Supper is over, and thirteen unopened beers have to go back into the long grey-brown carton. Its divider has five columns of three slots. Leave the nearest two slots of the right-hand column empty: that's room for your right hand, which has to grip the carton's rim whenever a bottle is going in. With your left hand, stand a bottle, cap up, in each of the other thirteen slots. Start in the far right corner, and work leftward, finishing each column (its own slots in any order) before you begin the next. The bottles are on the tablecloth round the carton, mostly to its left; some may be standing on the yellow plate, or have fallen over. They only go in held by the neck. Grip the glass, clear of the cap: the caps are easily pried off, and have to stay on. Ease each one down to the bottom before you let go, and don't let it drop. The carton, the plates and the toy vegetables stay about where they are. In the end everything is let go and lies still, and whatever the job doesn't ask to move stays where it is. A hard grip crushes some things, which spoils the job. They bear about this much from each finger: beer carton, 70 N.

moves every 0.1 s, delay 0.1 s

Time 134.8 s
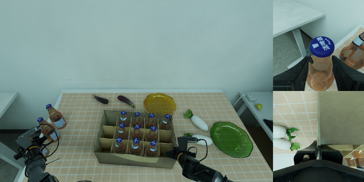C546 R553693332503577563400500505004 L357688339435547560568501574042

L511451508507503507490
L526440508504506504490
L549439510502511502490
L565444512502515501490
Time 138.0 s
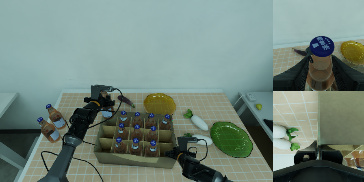C546 R553693332503577563400500505004 L459641379514547587599500485042

hold
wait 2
L501501499
L501500498
L501502498
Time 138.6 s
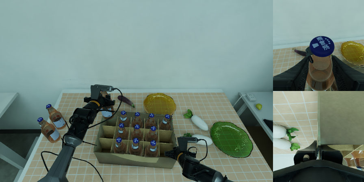C546 R553693332503577563400500505004 L459641379513546588599500485042

L501504498
L500511499
L500518500
L500525501
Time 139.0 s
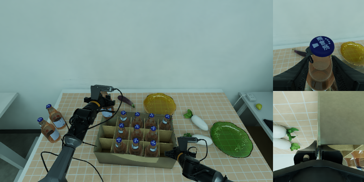C546 R553693332503577563400500505004 L459641378514545588599500485042

L500528501
L500528500
L500526500
L501527500
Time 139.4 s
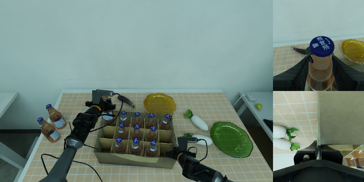C546 R553693332503577563400500505004 L459649378513547588599500485042

L501528501
L501537501
L501546501
L500553501
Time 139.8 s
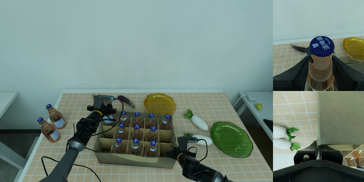C546 R553693332503577563400500505004 L459658378513545588599500485042

L501559502
L501557502
L500552502
L500541501
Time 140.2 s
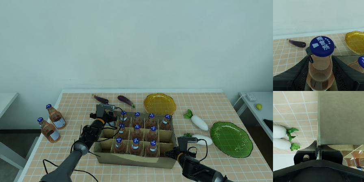C546 R553693332503577563400500505004 L460674378514546588599500484042

L499531501
L499525500499500500490
L499522499
L499520498497500500490
